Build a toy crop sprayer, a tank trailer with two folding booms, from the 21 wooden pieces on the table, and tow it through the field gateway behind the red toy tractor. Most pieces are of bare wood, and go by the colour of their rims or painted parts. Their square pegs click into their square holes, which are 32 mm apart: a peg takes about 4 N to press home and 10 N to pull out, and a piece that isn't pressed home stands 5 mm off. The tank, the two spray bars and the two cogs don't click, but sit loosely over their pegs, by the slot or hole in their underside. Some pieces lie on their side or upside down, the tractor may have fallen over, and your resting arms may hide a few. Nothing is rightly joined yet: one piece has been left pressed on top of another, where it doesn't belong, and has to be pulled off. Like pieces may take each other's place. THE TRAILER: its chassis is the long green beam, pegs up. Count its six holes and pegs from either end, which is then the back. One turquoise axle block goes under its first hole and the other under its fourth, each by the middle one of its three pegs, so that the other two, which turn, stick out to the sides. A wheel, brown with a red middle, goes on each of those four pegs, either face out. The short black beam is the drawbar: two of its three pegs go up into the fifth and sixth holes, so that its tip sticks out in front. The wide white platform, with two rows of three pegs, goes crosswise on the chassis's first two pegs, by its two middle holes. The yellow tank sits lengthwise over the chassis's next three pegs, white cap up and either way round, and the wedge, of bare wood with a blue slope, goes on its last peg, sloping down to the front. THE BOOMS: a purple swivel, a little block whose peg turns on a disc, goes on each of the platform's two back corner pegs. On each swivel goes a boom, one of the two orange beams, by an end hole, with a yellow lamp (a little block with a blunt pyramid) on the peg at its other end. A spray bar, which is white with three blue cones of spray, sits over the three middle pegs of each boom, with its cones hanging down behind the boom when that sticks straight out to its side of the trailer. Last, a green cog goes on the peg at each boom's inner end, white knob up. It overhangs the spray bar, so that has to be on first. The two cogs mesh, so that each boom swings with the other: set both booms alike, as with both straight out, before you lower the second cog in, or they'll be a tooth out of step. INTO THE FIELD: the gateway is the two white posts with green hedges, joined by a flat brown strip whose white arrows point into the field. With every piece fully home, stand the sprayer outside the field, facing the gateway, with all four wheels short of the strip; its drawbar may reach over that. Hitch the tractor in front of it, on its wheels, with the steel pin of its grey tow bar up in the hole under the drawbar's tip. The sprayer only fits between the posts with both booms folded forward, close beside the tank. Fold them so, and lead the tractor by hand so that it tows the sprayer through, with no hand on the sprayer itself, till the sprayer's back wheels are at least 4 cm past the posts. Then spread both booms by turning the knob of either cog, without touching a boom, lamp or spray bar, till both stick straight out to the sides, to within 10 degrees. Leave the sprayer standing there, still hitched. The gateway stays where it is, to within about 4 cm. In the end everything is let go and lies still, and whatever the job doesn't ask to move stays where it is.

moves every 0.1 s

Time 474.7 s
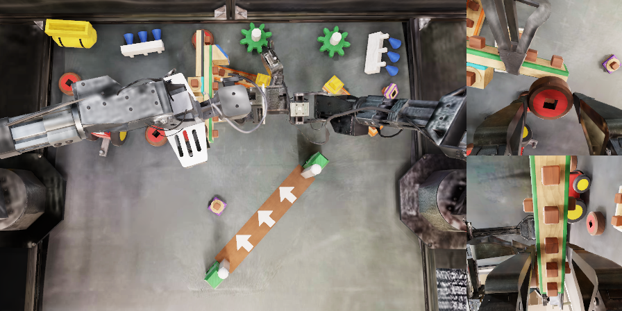C583 R482688289400509501509600496031 L483681279511599502532499405051

R499488502500500503490 L500507500
R500490502 L500505500500499502490
R501493501501500501490 L501503500
R501495500501499500490 L501501502500500501490
R501498500502499500490 L502498501501500500490
R501498501 L502499503
R502499501 L501499503
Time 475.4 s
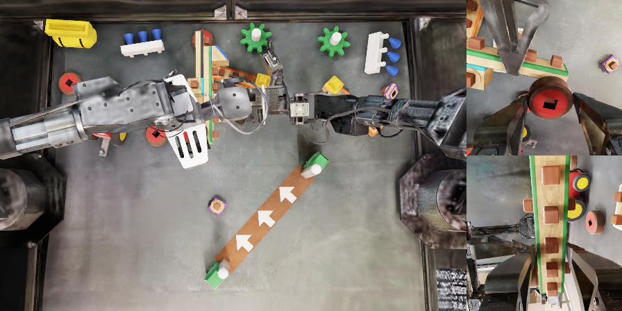C583 R482688288400510501510599497031 L483681279510599502532499405051

R501497502 L502499503
R501497503 L501500502
R501498502 L501499502
R501498502 L501499503
R501498502 L501499504
R501498502 L500499503
R501497503 L501499503
R501498501 L501499504
R501498502 L501499503
R501498502 L501499504
R501497502 L502499503
R501497501 L502498503
R501498502 L501499503
R501497501 L501499503
R501497502 L501499503
R501498501 L501500502
R501498502 L501499503
R501498502 L501499504
R501498503 L501498504
R501498502 L501499504
R502499502 L501499503
R502499502 L501500503
R501498502 L501499504
R501499502 L501499503
R501498502 L501500502
R501499501 L501499503
R502499502 L501499504
R501498501 L501499504
R501498501 L501499504
R501498502 L501499504
R502498502 L501499503
R501498501 L501499504
R501499502 L501499503
R502498502 L501499504
R501497503 L502498504
R501499502 L501499504
R501498502 L501499504
R501498502 L501499503
R501499501 L502499504
R501497502 L500499502500500500490
R501498502 L500497500
R501497502 L500497500500500499515
R501497502 L500498500500500500515
R501497502 L500497500500500500512
